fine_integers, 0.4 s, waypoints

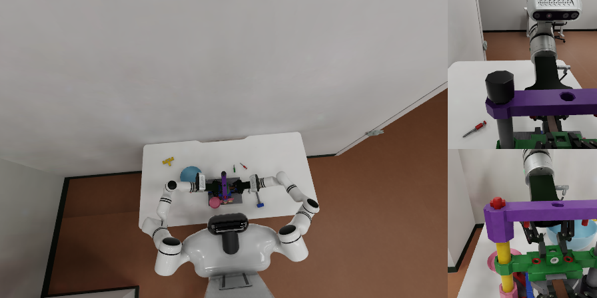R 291 -50 131, 1 86 -50, 100 -2 0, 14. L 292 8 162, -2 -87 -50, -100 2 0, 22. Camera 74 11 1396, 36 -2 -93, -10 -100 -1
29102,-4969,13090,-16022,-15723,-9206,1395,29226,764,16174,15662,-15984,9040,2193

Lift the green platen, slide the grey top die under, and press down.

29107,-4220,13061,-15972,-15682,-9250,0,29226,763,16174,15676,-15983,9036,0
